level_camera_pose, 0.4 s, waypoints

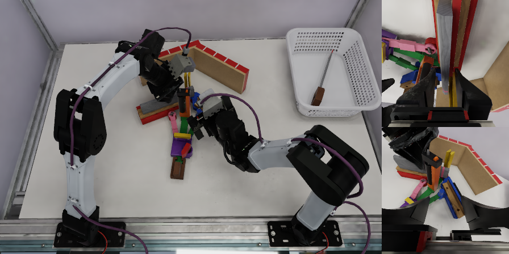R 21 833 529, -43 24 87, 85 -22 48, 88. L -102 836 601, 46 87 18, -39 1 92, 36. Camera 929, -3 87 50, 100 3 0
R505708382457524587585478548088 L474709400546587518461501592036

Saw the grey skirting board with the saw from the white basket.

L473698400548586519461501592036
